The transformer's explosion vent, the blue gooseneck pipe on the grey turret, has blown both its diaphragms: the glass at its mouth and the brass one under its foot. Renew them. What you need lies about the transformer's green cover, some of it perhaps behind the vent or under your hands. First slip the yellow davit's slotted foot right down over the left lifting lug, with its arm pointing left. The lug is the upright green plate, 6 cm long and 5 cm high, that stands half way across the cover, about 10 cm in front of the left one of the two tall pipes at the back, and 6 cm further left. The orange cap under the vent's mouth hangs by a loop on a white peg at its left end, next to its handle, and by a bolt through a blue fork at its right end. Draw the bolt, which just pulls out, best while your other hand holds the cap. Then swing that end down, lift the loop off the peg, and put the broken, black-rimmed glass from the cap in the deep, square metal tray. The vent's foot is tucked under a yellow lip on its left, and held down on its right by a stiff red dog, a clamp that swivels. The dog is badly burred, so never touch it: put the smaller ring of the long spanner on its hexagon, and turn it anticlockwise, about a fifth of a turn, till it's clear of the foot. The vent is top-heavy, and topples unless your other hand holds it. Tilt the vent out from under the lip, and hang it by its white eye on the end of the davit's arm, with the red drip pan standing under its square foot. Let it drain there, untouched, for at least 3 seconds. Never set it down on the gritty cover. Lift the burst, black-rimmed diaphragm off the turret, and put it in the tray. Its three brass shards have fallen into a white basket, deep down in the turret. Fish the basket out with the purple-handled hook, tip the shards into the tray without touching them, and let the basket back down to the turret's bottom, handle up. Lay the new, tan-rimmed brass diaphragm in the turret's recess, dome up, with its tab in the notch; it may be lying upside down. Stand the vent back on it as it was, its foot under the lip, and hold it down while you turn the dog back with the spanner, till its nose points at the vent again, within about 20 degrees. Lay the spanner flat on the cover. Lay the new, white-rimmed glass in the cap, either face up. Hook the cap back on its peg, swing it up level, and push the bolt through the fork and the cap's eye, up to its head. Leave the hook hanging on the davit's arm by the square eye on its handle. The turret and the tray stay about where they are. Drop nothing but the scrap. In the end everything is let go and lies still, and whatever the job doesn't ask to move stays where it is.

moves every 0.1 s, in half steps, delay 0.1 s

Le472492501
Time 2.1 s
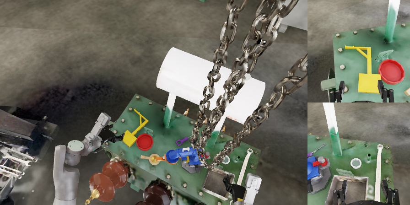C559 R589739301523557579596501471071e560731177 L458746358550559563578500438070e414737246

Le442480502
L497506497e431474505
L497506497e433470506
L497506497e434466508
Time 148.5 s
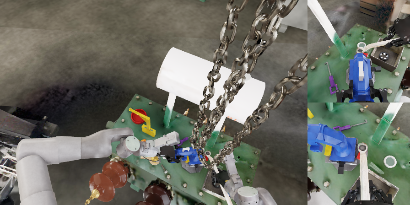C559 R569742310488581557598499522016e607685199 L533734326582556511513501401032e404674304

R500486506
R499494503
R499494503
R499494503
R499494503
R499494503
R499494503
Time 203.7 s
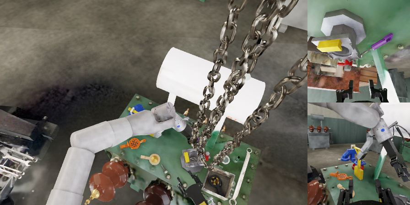C559 R531728301451495587587491548046e602697184 L555740341564575483509515599033e449669310

R486504488 L501500502445434514500
R497504499 L502502499443430513500
R497504499 L499504498441432514500
L499502498439432514500
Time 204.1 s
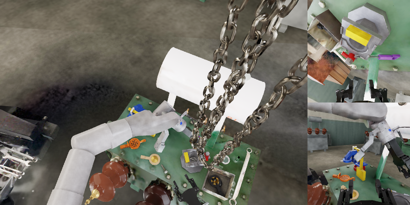C559 R528728298453494588588492547046e601698182 L555740341564575484461550577033e448674310

L500502500440432516500
L499504498436428518500
L497504499432422519500
L494506496429420521500
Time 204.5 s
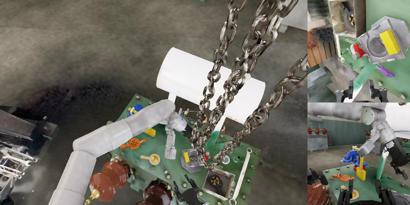C559 R528728298453494588588492547046e601698182 L556739342565574484430567526033e448679310

L493506494430422520500
L497534508468450511500
L501560519500474504500
L501572517507480506500
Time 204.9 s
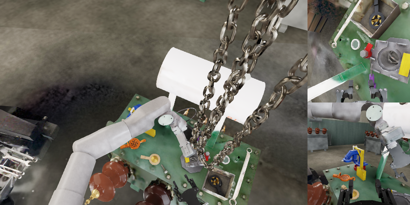C559 R528728298453495588588492547046e601698182 L556743344565575489426559469033e447682309

L500554511504486505500
L502542506504490505500
L502540510504488505500
L501540508503490503500
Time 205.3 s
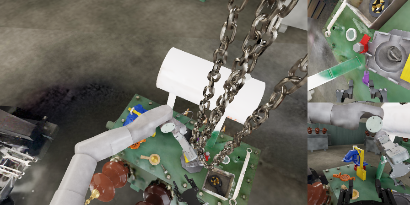C559 R528728298453495588588492547046e601698182 L556753347563577499428559463033e447686308

L500534506503492503500
L499528507502492504500
L500522504502494504500
L500518504
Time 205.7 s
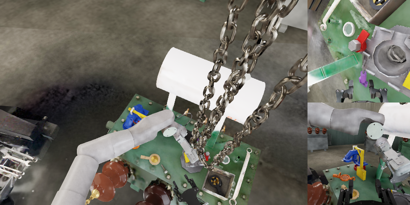C559 R528728298453495588588492547046e601698182 L557758349562578504429558460033e449688308

L499516503501496502500
L500516504
L499516503503496501500
L499516503
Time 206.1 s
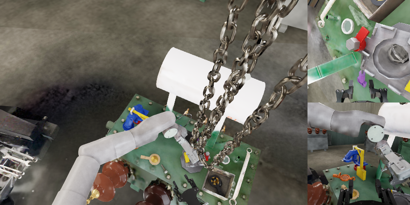C559 R528728298453495588588492547046e601698182 L557761350561579507430558459033e450689307

L497512499
L498508501
L500504500
L499504498
